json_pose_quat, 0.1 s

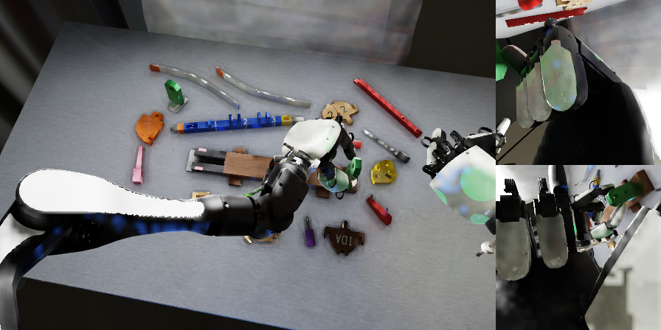R 465 -295 184, 59 -7 -81, -48 -83 -28, 96, tips 35 136 68, 37 13 82, 24 77 -1, 40 74 -13, 55 71 -26. L 471 -133 70, 4 -88 -48, 100 2 3, 32, tips 20 -99 83, 22 -44 89, 15 -74 13, 32 -73 3, 49 -72 -7. Camera 152 16 750, 40 6 -92, 14 -99 0
{"right": {"position": [0.465, -0.295, 0.184], "rotation": [0.060, -0.906, 0.286, -0.305], "gripper": 0.096, "thumb": [0.035, 0.136, 0.068], "index": [0.037, 0.013, 0.082], "middle": [0.024, 0.077, -0.001], "ring": [0.040, 0.074, -0.013], "little": [0.055, 0.071, -0.026]}, "left": {"position": [0.471, -0.133, 0.070], "rotation": [0.374, 0.607, 0.610, -0.345], "gripper": 0.032, "thumb": [0.020, -0.099, 0.083], "index": [0.022, -0.044, 0.089], "middle": [0.015, -0.074, 0.013], "ring": [0.032, -0.073, 0.003], "little": [0.049, -0.072, -0.007]}}

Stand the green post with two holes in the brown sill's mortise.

{"left": {"position": [0.470, -0.129, 0.070], "rotation": [0.363, 0.612, 0.612, -0.345], "gripper": 0.000}}
